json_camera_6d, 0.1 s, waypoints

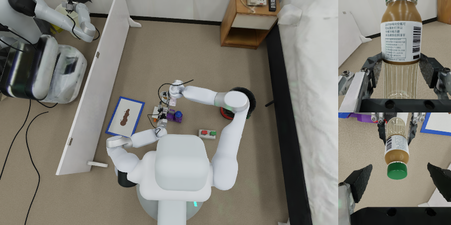R -14 -125 1245, -22 3 98, -96 -18 -21, 83. L -37 -105 1341, 9 -91 40, 96 19 21, 53. Camera 1491, 0 -32 -95
{"right": {"position": [-0.014, -0.125, 1.245], "rotation": [-0.171, 0.983, -0.069, -0.961, -0.182, -0.210], "gripper": 0.083}, "left": {"position": [-0.037, -0.105, 1.341], "rotation": [0.271, -0.366, -0.890, 0.958, 0.191, 0.214], "gripper": 0.053}}

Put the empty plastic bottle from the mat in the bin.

{"right": {"position": [-0.013, -0.124, 1.246], "rotation": [-0.170, 0.983, -0.070, -0.961, -0.181, -0.210], "gripper": 0.084}, "left": {"position": [-0.037, -0.105, 1.341], "rotation": [0.270, -0.360, -0.893, 0.958, 0.193, 0.212], "gripper": 0.012}}
